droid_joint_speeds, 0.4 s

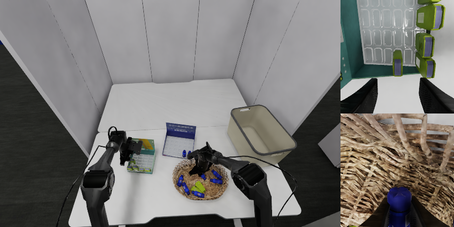R joints 27 120 -76 -2 51 5, 342 -129 37, 0 0 -100, 43 -90 0, 21. L joints -2 117 -92 -1 63 95, 430 279 118, 10 -2 -100, -98 17 -10, 47. Camera -90 43 994, 70 -1 -72, -5 -100 -3

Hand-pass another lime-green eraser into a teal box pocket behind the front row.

[0.00, 0.00, 0.00, 0.00, 0.00, -0.02, 1.00, -0.01, 0.00, -0.01, 0.00, 0.00, -0.01, 0.52]
